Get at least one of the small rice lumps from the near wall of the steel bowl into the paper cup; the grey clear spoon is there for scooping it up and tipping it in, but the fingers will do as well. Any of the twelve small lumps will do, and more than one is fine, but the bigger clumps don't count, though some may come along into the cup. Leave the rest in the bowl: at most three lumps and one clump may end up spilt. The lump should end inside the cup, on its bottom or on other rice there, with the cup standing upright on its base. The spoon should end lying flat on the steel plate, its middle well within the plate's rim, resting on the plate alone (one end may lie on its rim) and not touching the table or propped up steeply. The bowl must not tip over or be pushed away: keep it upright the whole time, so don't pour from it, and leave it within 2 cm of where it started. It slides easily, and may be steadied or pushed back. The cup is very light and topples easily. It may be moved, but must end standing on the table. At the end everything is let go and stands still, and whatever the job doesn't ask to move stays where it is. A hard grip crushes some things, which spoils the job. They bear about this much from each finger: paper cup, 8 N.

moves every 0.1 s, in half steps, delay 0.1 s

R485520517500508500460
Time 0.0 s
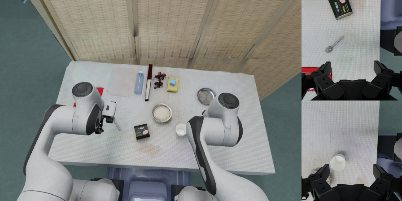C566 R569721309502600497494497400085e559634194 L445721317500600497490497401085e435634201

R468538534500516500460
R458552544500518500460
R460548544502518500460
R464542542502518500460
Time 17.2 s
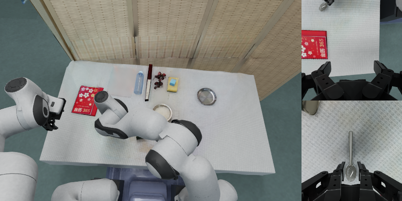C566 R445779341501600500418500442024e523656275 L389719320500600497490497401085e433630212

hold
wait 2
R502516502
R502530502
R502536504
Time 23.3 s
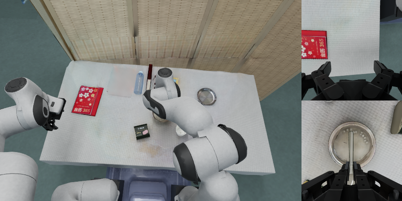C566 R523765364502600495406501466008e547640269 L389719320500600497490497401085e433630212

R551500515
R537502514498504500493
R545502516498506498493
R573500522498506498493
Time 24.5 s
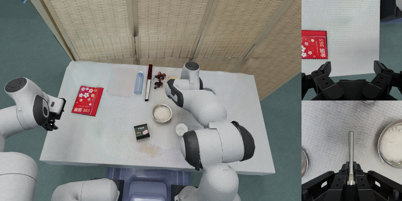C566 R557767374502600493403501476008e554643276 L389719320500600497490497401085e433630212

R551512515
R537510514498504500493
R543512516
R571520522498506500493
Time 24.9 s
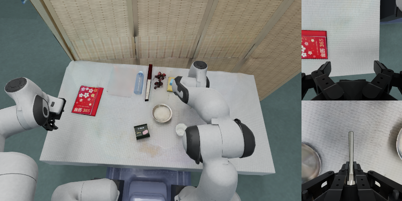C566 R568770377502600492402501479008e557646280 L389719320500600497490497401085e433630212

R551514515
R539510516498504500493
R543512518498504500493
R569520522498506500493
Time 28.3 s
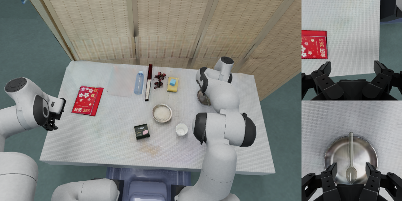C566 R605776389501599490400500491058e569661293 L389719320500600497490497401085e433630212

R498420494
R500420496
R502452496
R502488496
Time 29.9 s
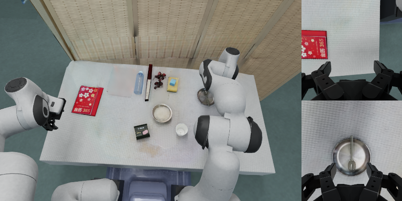C566 R605759388502599490400501491060e568654288 L389719320500600497490497401085e433630212

hold
hold
hold
hold
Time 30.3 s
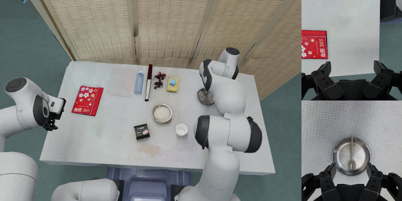C566 R605759388502599490400501491060e568654288 L389719320500600497490497401085e433630212

hold
hold
hold
hold
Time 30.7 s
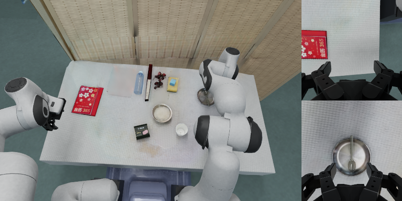C566 R605759388502599490400501491060e568654288 L389719320500600497490497401085e433630212

done
